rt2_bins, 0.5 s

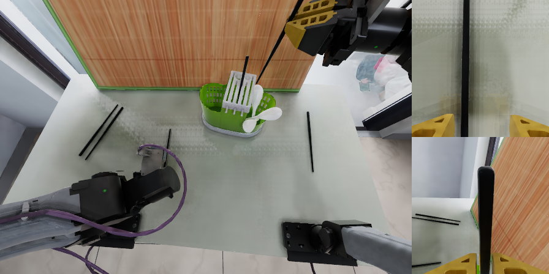R 346 -126 380, 27 96 -7, 95 -26 16, 6. L 150 153 39, 48 -7 -87, 1 -100 9, 34. Camera 58 -1 551, 41 5 -91, 6 -100 -3

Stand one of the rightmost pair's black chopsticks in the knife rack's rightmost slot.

0 130 129 125 127 130 129 255 128 128 128 128 128 128 161
